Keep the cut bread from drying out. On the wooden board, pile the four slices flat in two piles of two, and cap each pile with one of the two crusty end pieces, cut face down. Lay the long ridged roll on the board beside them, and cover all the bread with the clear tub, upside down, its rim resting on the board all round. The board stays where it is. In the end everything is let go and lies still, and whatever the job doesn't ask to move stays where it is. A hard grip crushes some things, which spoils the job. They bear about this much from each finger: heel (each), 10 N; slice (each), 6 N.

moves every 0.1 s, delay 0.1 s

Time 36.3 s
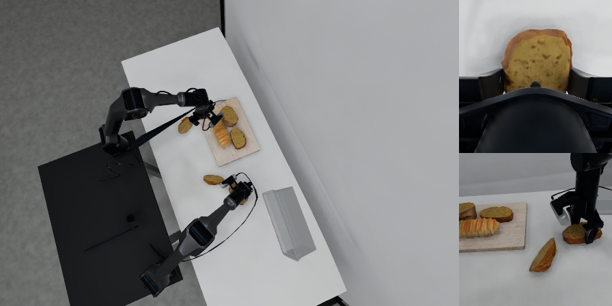C577 R512794264499600499427499432070 L465771358489599506567503575079

R501505501
R501505501
R501505501
R500504500
R500503500
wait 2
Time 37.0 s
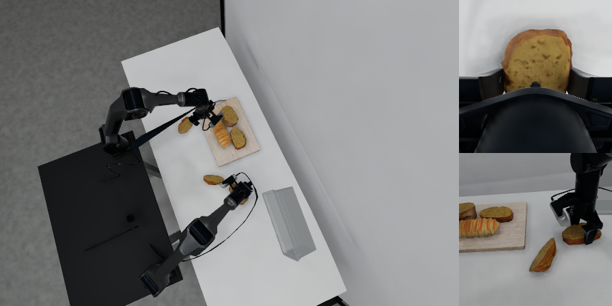C577 R513795264500600500427500432070 L465771358489599506567503575079

hold
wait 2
R499500499500500500521
R500500499500500500521
R500500499500500500511
hold
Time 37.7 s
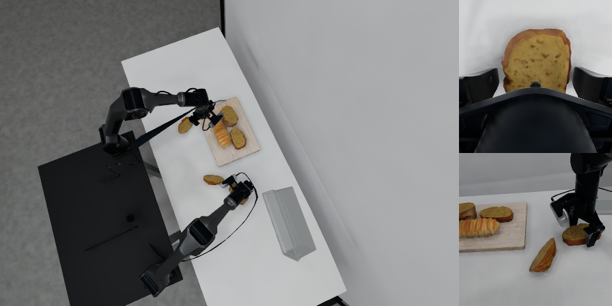C577 R513796264500600500427500432089 L465771358489599506567503575079

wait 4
R500494500
R500490500
R500480500
R501470501
R501464496500505499500
R501462492500510499500
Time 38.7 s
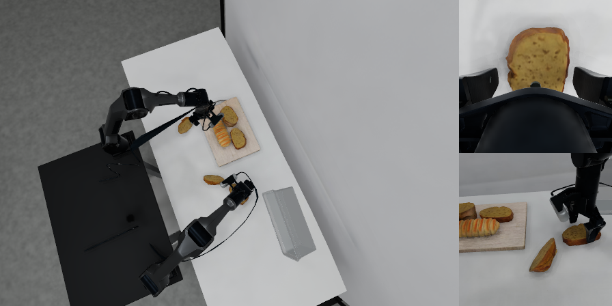C577 R513790265501600501427501432089 L465771358489599506567503575079

R503467484501520496500 L506500495499500498500
R506472477501529494500 L512500490498501497500
R510478471504538492500 L526499477496502492500
R514481471507542490500 L539499465495504488500
R514482472510544489469 L552499449493505484520
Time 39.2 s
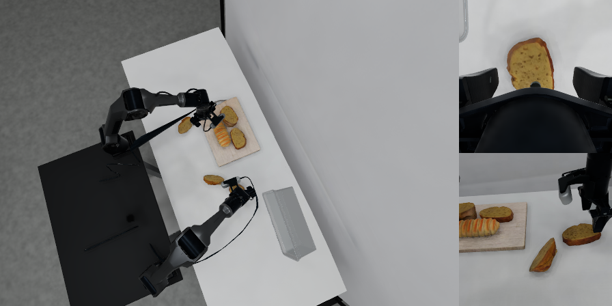C577 R513779257507600501409507458089 L469770355493600503567502575079

R515481474512545488469 L558499439491506483520
R514479476515544488482 L558500432489506482511
R514477478517543488500 L555500428489506483500
R513475481520542489500 L551501425488505484500
R512474483522542490500 L547502423488505485500
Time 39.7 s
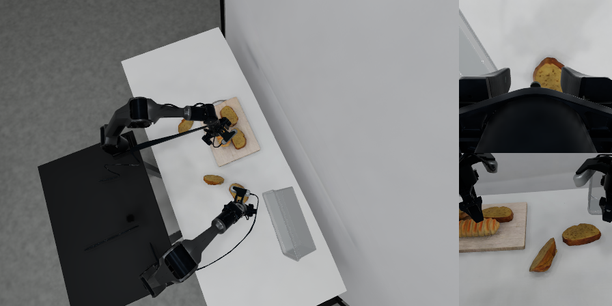C577 R517772247525597507405523519059 L490770331516598490571496570099

R511472485525540491500 L542503421487504486500
R510470486527539492500 L538504420487503487500
R509467488529537493500 L534507418487503488500
R508466490531536493500 L530509417486502489500
R506464492533534494500 L524510424487501491500
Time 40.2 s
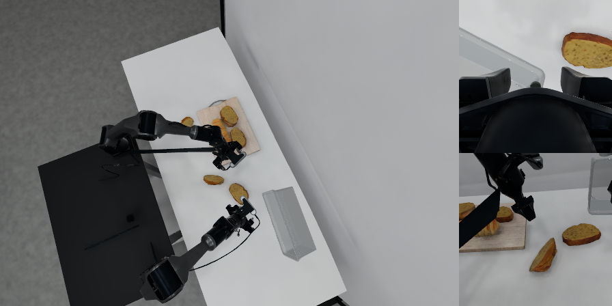C577 R519762240542589519433516573059 L504773299531591473573495568099

R504462494535533495500 L519510431489501492500
R502459495537530497500 L514508449492500494500
R501457496539528498500 L510505464494500495500
R499454497540525499500 L507502480497500497500
R497452498542524500500 L506499490
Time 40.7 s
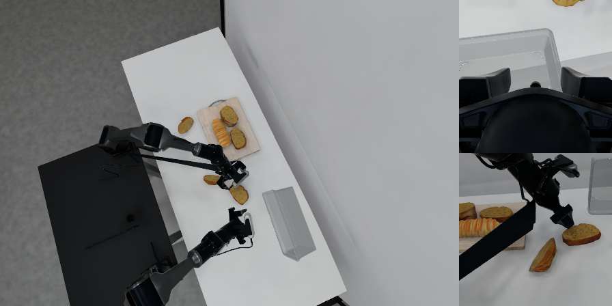C577 R519748237558573535471478593059 L509777278537585462573499568099

R495454499541521501500 L505498494
R494457500537516501500 L504498495
R495467501528510500500 L504499495
R496475501520506500500 L503500495
R499484500511503500500 L502500496
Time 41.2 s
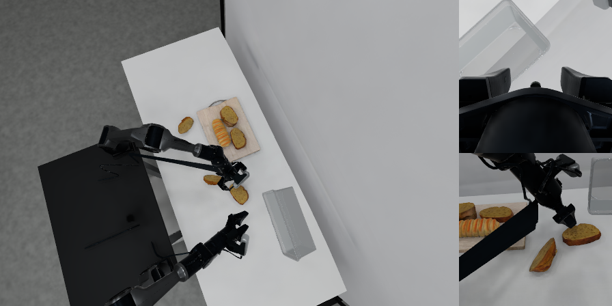C577 R517733237569554549496435576059 L510777277538584461573498568099

R500490500506501500500 L501500497
R501494500
R501495500
R501495501
R502495500
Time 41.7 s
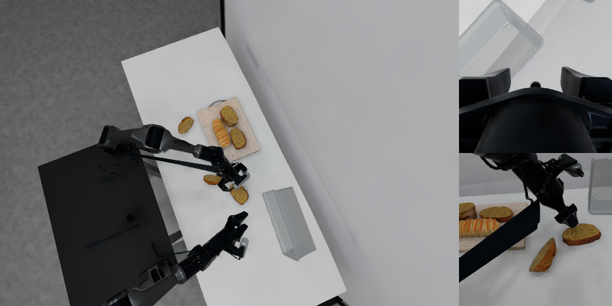C577 R516731237569551551498430572059 L510777276539584461574498567099

R501496500
R501497500
R501498501
hold
hold
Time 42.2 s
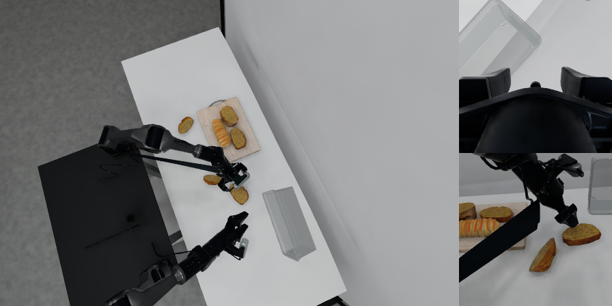C577 R517730237569550552497430571059 L510777276539584461574498568099

L501502495499500499500
L502504489
L503510479497500499500
L504514472495500499500
L505522472495500499500
L505527475496500499500
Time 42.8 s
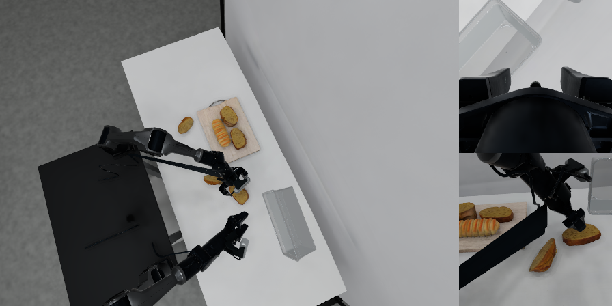C577 R517730237569550552497430571059 L512781270540582459573499568099

L506529483
L506529489
L505524494
L504519496
L503512497
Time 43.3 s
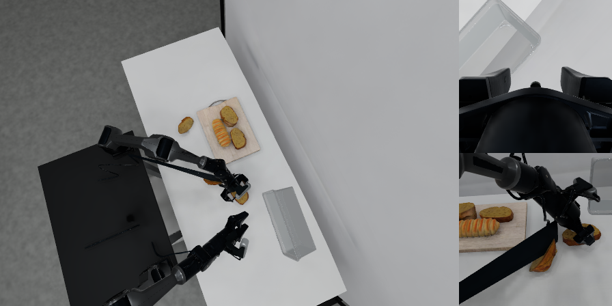C577 R517729237569550552497430571059 L513793264540581457573500569100

L502507497
L502502498
L501500498
L501498498
L500499498
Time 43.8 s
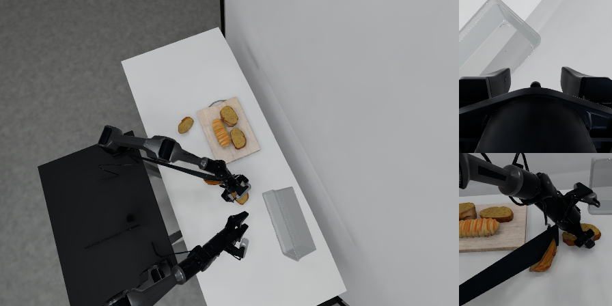C577 R517729237569550552497430571059 L514796263540581457573500569100

L500499498
hold
hold
L500499500500500500469
L500499500500500500469
L500500500500500500482
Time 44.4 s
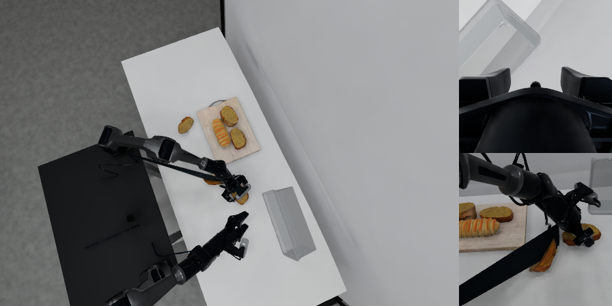C577 R517729237569550552497430571059 L514796263540581457573500568080

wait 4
L500495500
L500491500
L500480503
L501468505
L502462512
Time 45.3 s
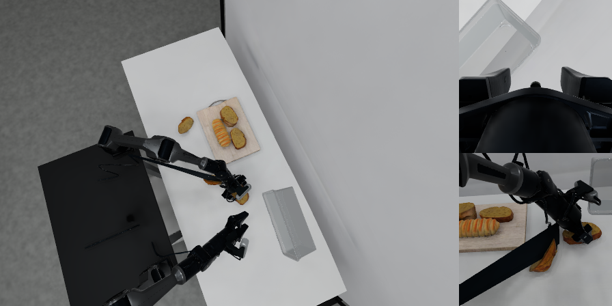C577 R517729237569550552497430571059 L515793263541580457573499568070

L503462519500501500500
L502473524
L502483526
L500493519
L497499512
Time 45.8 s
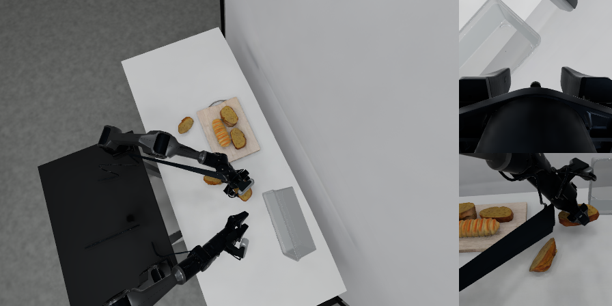C577 R517729237569550552497430571059 L517781268543579456573499568070

L496499505
L496499503
L496499503
L497499503
L497499503
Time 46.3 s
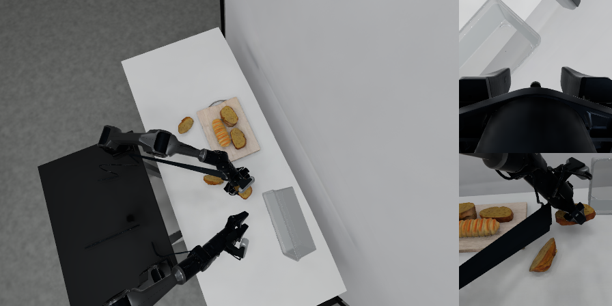C577 R517729237569550552497430571059 L517781270542579456573499568070

L498499503
L499499503
L500500502
hold
hold
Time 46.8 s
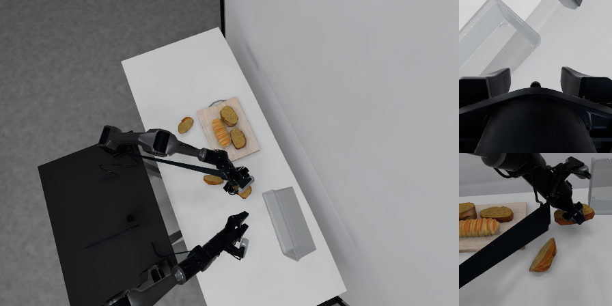C577 R517729237569550552497430571059 L517780270541580456574499568070

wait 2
L502498507
L504495513501501499500
L508488531
L512481546501502497500
L514476565501502497500
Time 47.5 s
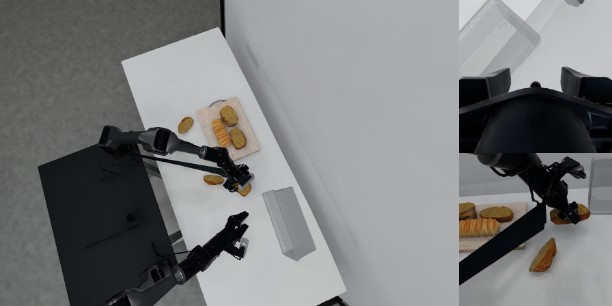C577 R517729237569550552497430571059 L517780275539581456575499566070

L514473576501503496500
L508478579501504497500
L503483580500504498500
L495492575500505500500
L490498570499505501500
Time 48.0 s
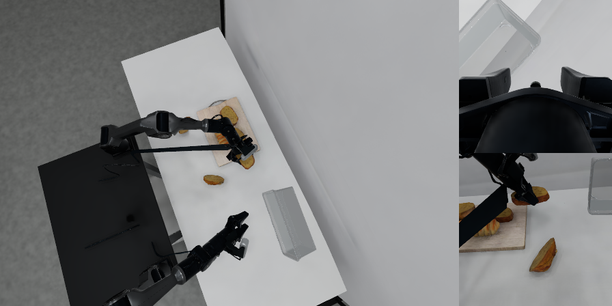C577 R517729237569550552497430571059 L520772309541581457577495564070

L486508558498505502500
L484513549497505502500
L487518534497504502500
L490521522497503501500
L496523509498502501500
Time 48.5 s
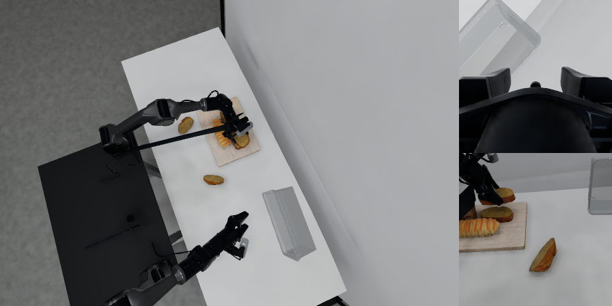C577 R517729237569550552497430571059 L515776333536581455580498560070

L499525501
L501523497
L502519497
L504513498
L505508498
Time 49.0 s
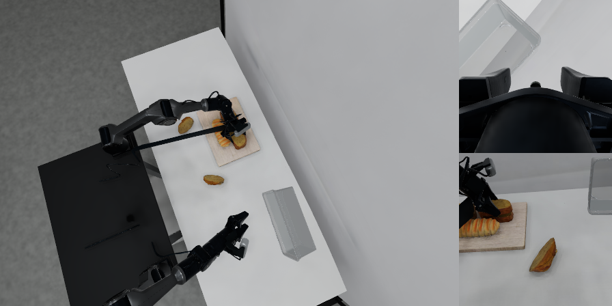C577 R517729237569550552497430571059 L512785334533582453582501558070

L506504499
L506502499
L506502499
L506501499
L506501499
L506501499
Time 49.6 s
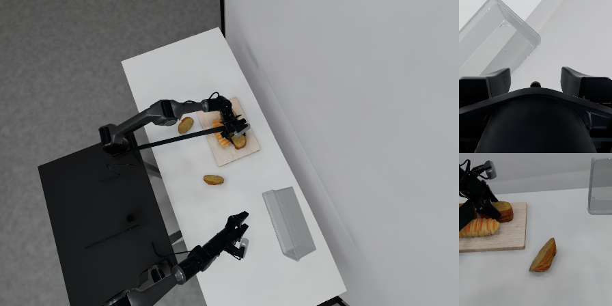C577 R517729237569550552497430571059 L512786334533582452582501558070

L505501499
L503500499
hold
hold
hold
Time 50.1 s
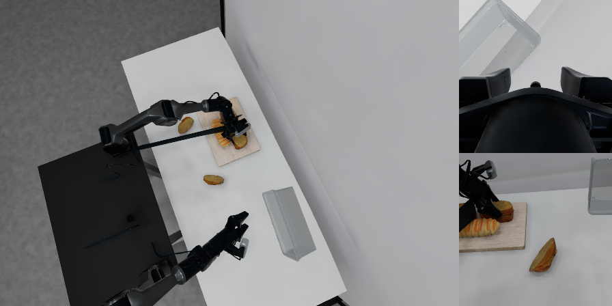C577 R517729237569550552497430571059 L513786334534581452581500559070

hold
R497506504500499501500 L500500500500500500521
R494511508500498502500 L500500500500500500521
R486525518500495506500 L500500500500500500511
R478536527500492510500
R468550535499490514500 L499497500
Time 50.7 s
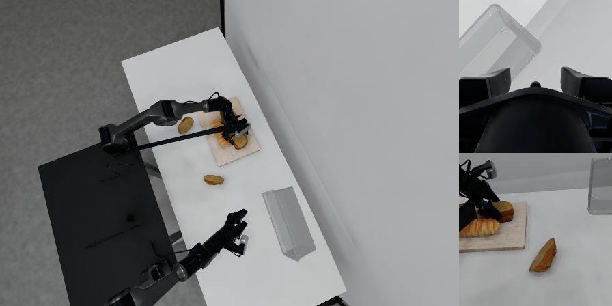C577 R515733240566552554497430571059 L513786334535581452581500559090

R461558539499488516500 L499494500
R455562540499487516500 L498485502
R452562539499487517500 L497477503
R449559537499487516500 L495469508499499500500
R448557535499488516500 L492466513498497501500
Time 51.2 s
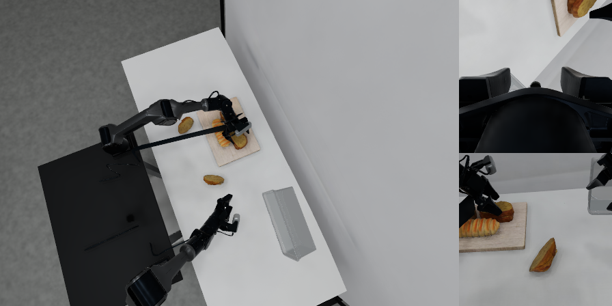C577 R499757256544565562500431573059 L515781335537580453581497559090

R453549530499489513500 L487467526496491502500
R457542525499491512500 L485470538493486503500
R470528518500493508500 L479475553489478503500
R479517514500495505500 L474480562486473504500
R489507508501497503500 L463486565484468506469
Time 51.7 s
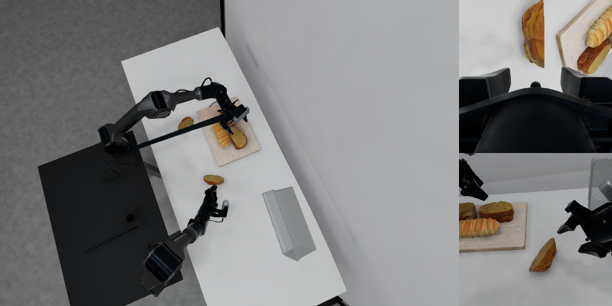C577 R483775266524573564502433575059 L511769347544577454571502571090

R494502505 L456490565482465507469
R497500502 L446494557481464508482
R498499502 L439498550479464509500
R498499501 L432503538479464511500
R498499501 L428507529478464511500
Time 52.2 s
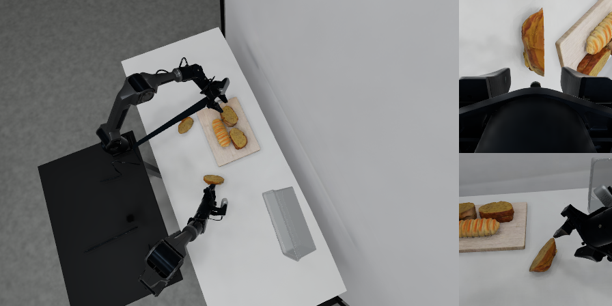C577 R481777267522573565502433574059 L491766372558572461528528592060

L432509517480468511500
L439510509481471510500
L455508503486479507500
L468505499490485505500
L482502498494492503500
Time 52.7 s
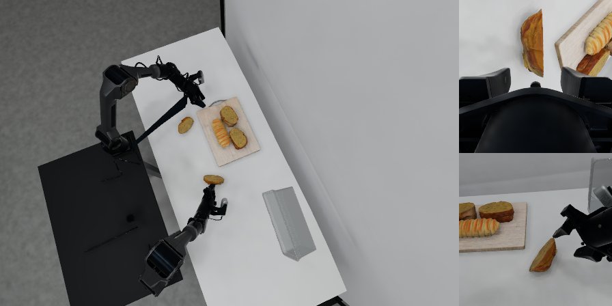C577 R481777268521573565502433574059 L467769378562571468486551585060

L490500498497496502500
L494499498
L495499498
L495500498
L495500498
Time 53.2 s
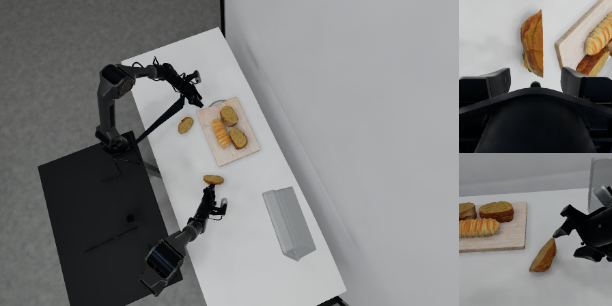C577 R481777268521573565502433574059 L465769378563571469481553583060

L496500498
L498500499
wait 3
R498503502
R496506504500499501500
R495514510
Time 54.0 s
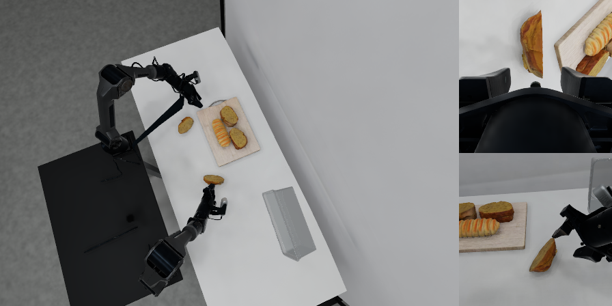C577 R480777268520573566501433574059 L464769378563571469480553582060

R495521514499499502500
R499525519
R503525520
R506523518
R507519515
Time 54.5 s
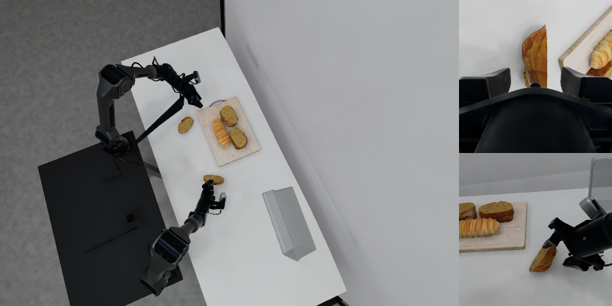C577 R478785274517574565501433575059 L464769378563571469480553582060

R506514511
R505509507
R503505504500500500495
R503503502500500500495
R502502501500500500495
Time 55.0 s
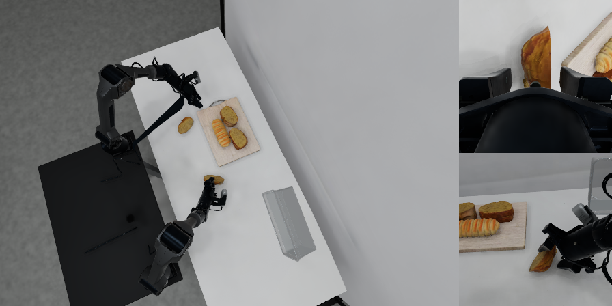C577 R479789277517574565501433575056 L464769378563571469480553582060

R502502501500501500495
R502503500500501500495
R502502500500501500495
R502501500500500500495
R502500501500500500495
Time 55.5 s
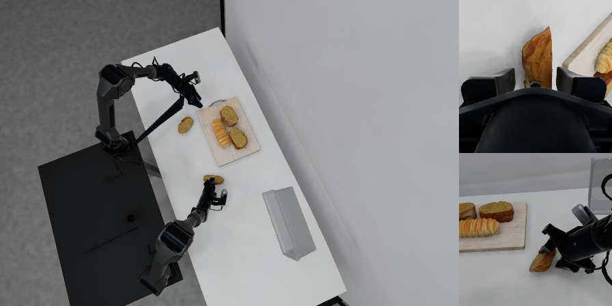C577 R479790278517574565501433575047 L464769377563571468481553582059

R501500501500500500495
R500500500500500500495
R499501499500500500495
R500501499500500500495
R500501499500500500495
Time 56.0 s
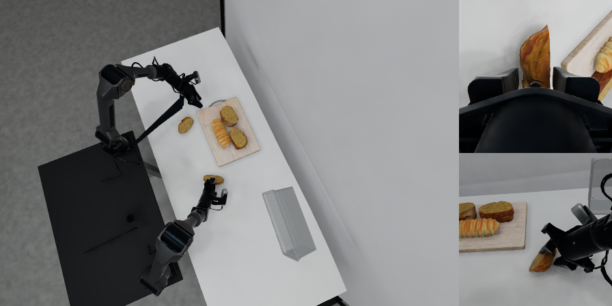C577 R479790278517573566501433574039 L464769377563571468481553582059

R499500499500500500495
R500500499500500500495
R500500499500500500495
R499500499500500500495
R500500499500500500495
